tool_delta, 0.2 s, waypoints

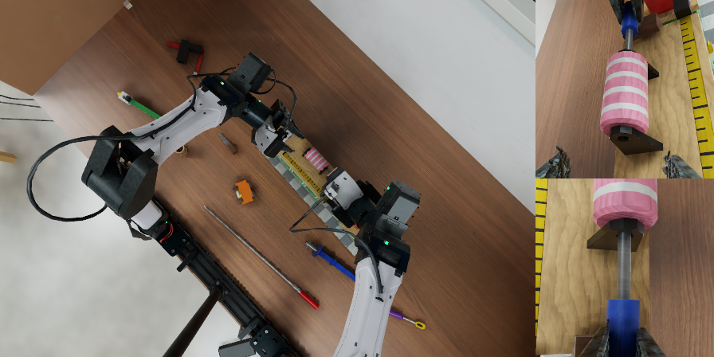R 172 766 63, -24 78 57, 72 -25 64, 13. L 57 741 167, 78 42 -45, -62 49 -61, 44. Camera 911, -1 99 11, 100 1 0

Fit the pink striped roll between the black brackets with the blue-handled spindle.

R504502503499502499487 L500500500500500499501
